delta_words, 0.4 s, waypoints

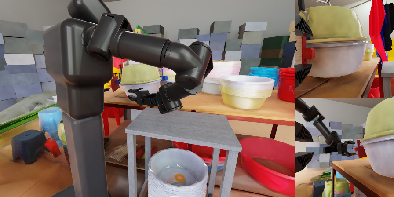R -110 225 883, -70 1 71, 0 100 -1, 19. L -332 241 1234, 100 -3 1, 3 100 9, 54. Camera 360, 0 28 96, 100 0 0

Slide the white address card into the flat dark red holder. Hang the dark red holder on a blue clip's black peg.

R right 0 open 1 L left 6 down 2 tipaway 0 open 2
